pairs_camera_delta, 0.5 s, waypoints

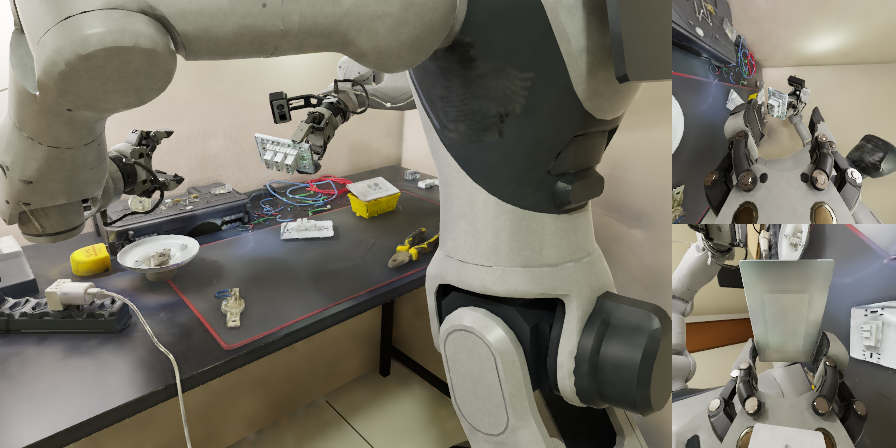R -76 -133 956, -50 73 -47, 6 56 82, 82. L -287 -120 825, 32 -35 88, 1 -93 -38, 65. Camera 420, 0 -93 -38

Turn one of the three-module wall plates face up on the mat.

R: position x=+119 y=+41 z=+45 rotation rx=+29.5 ry=-7.0 rz=-9.6 grip=-23 | L: position x=-2 y=+1 z=-2 rotation rx=-0.1 ry=-0.2 rz=+0.0 grip=+1
